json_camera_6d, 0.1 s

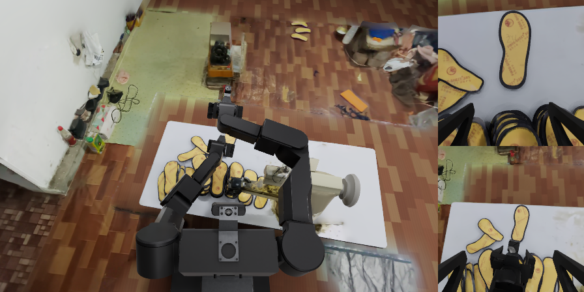R 25 -145 1168, -2 -5 100, 99 11 2, 99. L 16 14 1368, 12 4 99, 97 20 -13, 86. Camera 1312, 2 -50 -86
{"right": {"position": [0.025, -0.145, 1.168], "rotation": [0.115, -0.992, -0.047, 0.993, 0.114, 0.021], "gripper": 0.099}, "left": {"position": [0.016, 0.014, 1.368], "rotation": [0.202, -0.979, 0.010, 0.971, 0.199, -0.129], "gripper": 0.086}}

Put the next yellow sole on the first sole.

{"right": {"position": [0.025, -0.145, 1.168], "rotation": [0.115, -0.992, -0.047, 0.993, 0.115, 0.020], "gripper": 0.100}, "left": {"position": [-0.003, 0.033, 1.350], "rotation": [0.114, -0.993, -0.023, 0.991, 0.115, -0.070], "gripper": 0.088}}
